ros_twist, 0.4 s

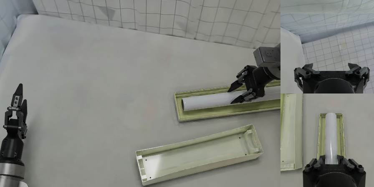R 503 -227 52, -12 37 -92, 95 31 0, 34. L 356 312 197, 99 14 0, 3 -20 98, 101. Camera 67 -35 990, 39 7 -92, 18 -98 0

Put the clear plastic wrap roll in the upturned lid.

right_twist: {linear: {x: 0.001, y: 0.000, z: -0.023}, angular: {x: 0.00, y: 0.00, z: 0.00}}
right_gripper: {position: 0.000}
left_twist: {linear: {x: 0.000, y: 0.000, z: 0.000}, angular: {x: 0.00, y: 0.00, z: 0.00}}
left_gripper: {position: 0.102}
